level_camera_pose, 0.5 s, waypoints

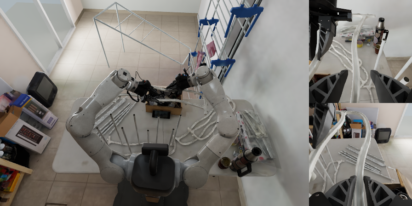R 101 848 681, -81 58 8, 9 0 100, 14. L 25 823 596, 81 59 -9, -11 0 -99, 36. Camera 1379, 1 83 56, 100 -1 0
R525712420419558508509500600014 L506706399581559491489500401036

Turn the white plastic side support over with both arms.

R525712420419558508509500600000 L504713401581559492489500401036
